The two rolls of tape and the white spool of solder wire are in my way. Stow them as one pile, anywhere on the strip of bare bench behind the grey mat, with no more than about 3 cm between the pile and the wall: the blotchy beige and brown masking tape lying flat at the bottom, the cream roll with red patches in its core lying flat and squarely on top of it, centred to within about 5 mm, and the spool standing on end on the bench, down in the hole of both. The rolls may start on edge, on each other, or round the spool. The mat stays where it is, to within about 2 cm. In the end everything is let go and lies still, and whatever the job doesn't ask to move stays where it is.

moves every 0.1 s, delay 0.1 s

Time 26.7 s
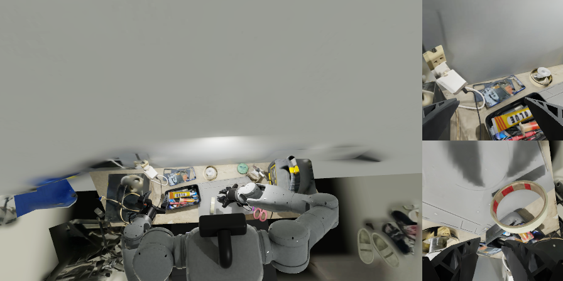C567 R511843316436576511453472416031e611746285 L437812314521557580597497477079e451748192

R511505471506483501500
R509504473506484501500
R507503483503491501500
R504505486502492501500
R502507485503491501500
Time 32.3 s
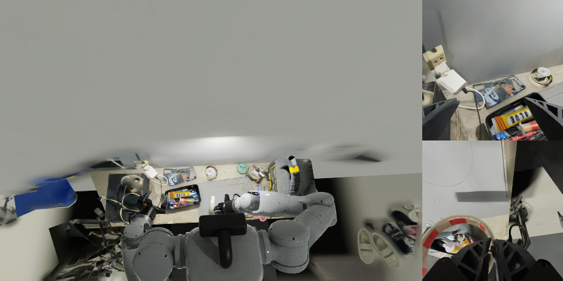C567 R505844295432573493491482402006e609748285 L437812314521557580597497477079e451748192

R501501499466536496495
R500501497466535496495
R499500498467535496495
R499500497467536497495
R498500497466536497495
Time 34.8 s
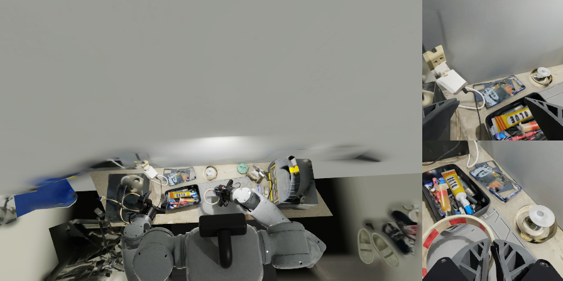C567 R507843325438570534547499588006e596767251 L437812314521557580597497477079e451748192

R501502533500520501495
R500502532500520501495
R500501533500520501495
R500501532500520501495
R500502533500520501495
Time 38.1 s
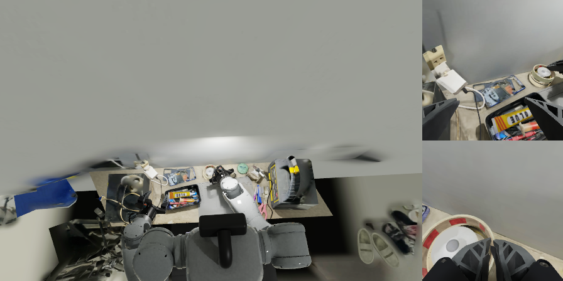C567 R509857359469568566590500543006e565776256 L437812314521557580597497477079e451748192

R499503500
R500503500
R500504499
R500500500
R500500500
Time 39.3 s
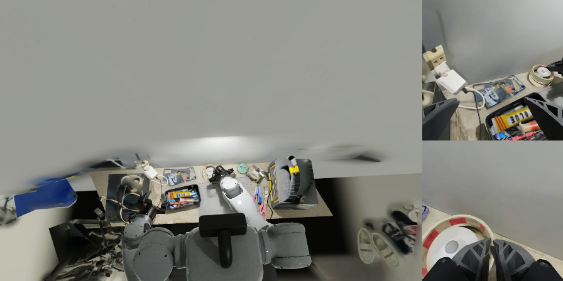C567 R509857359469568566590500543006e565776256 L437812314521557580597497477079e451748192

R501501498
R501502499
hold
hold
hold
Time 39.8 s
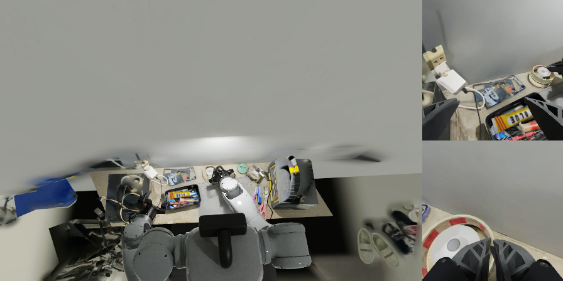C567 R509857359469568566590500543006e565776256 L437812314521557580597497477079e451748192

hold
R501501500501500500514
R501501500501500500508
R501500499500500500505
hold
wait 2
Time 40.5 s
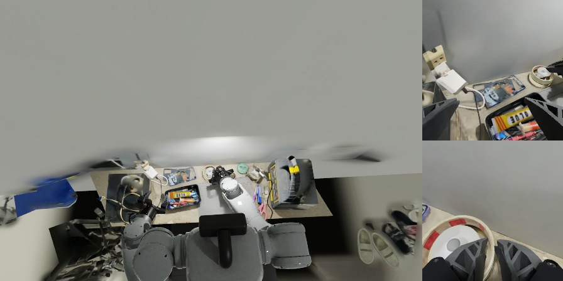C567 R509857359469568567590500543014e565776255 L437812314521557580597497477079e451748192

R501485499
R501470498
R501463482501500500520
R505465465501501500520
R505480456500500500527
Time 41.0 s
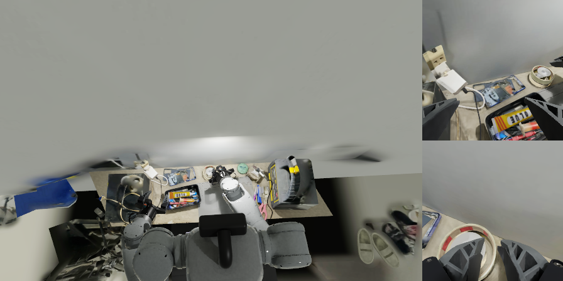C567 R509846354469568567590499543027e568775249 L437812314521557580597497477079e451748192

R503490461500500501517
R503496467499500500510
R502496473
R501498484
R501499487500500500511
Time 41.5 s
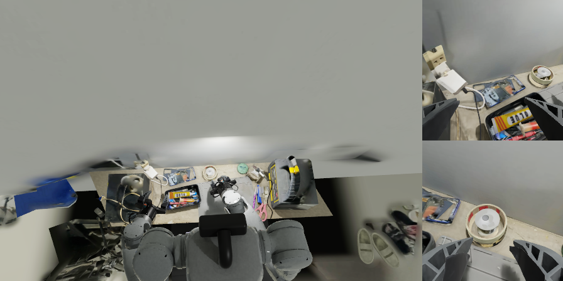C567 R511841338469568566590500543049e573772234 L437812314521557580597497477079e451748192

R501497488501500500511
R501498487500500500506
R501499489
R501499492
R501499493
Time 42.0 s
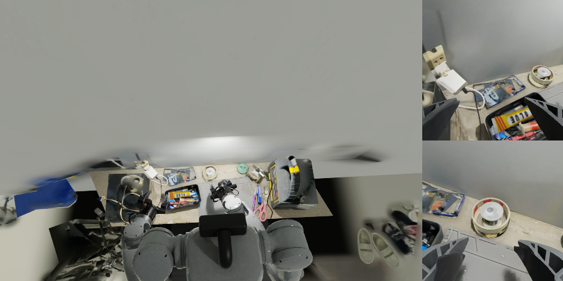C567 R511841333469568566591500543059e575770230 L437812314521557580597497477079e451748192

R501498494
R500498494
R500498493
R500499495
R500500498
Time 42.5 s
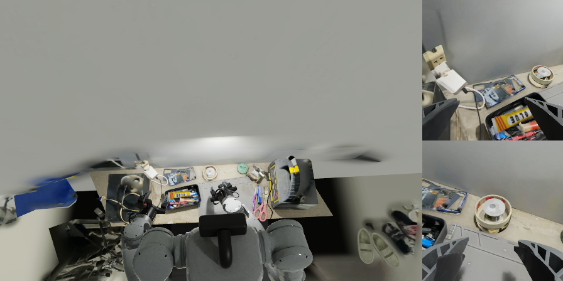C567 R511840330469568566590500543059e575769227 L437812314521557580597497477079e451748192

hold
hold
hold
hold
hold
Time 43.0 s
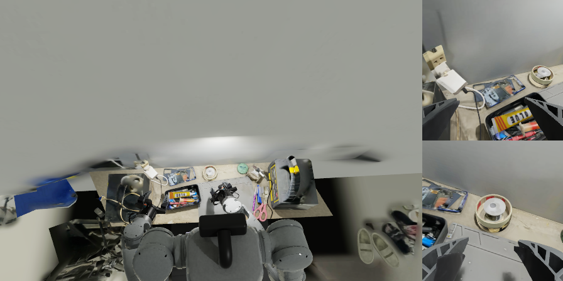C567 R511840329469568566590500543059e576769227 L437812314521557580597497477079e451748192

hold
hold
hold
hold
hold
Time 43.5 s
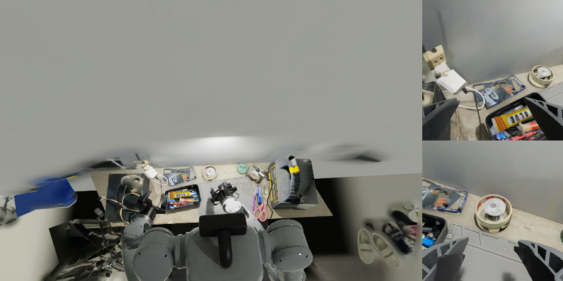C567 R511840329469568567591500543059e576769227 L437812314521557580597497477079e451748192

hold
hold
hold
hold
hold
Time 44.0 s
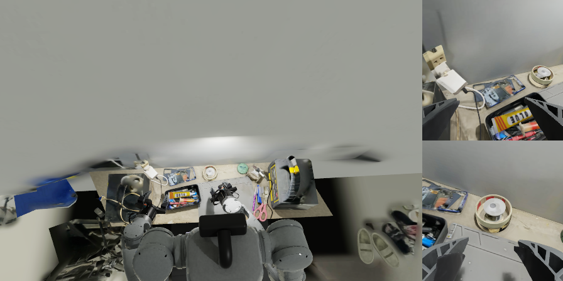C567 R511840329469568567591500543059e576769227 L437812314521557580597497477079e451748192

done
